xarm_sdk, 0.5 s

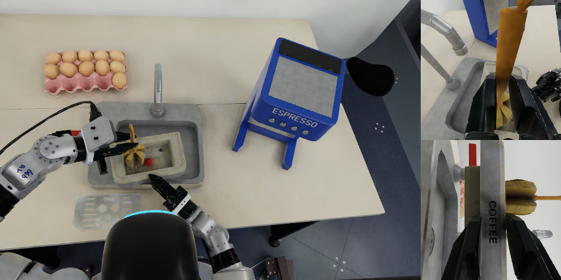R 268 7 99, 67 73 14, -16 -4 99, 21. L 302 48 243, 34 -86 -38, -94 -31 -14, 12. Camera 5 -4 858, 43 -17 -89, -7 -99 15
right.set_servo_cartesian([268.0, 7.2, 99.3, 82.0, 4.9, 137.1])
right.set_gripper_position(218)
left.set_servo_cartesian([302.3, 48.3, 243.1, -159.1, -66.1, -91.1])
left.set_gripper_position(129)

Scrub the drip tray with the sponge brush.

right.set_servo_cartesian([267.7, 6.8, 98.8, 82.0, 4.9, 137.1])
right.set_gripper_position(0)
left.set_servo_cartesian([300.6, 50.2, 246.6, -157.4, -65.5, -92.7])
left.set_gripper_position(0)
